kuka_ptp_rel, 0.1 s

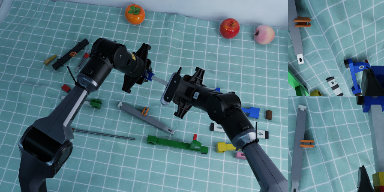R joints 28 99 -82 18 37 -62, 398 -31 219, 50 45 -74, 86 -30 41, 33. L joints -21 114 -112 -15 69 -90, 432 65 212, 26 -36 -89, 88 -29 37, 24. Camera -5 3 1022, 41 6 -91, 15 -99 0

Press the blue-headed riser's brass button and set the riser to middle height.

R: PTP_REL {A1 -0.18, A2 0.06, A3 -0.17, A4 0.35, A5 0.35, A6 -0.31}
R: GRIP(33.9)
L: GRIP(0.0)
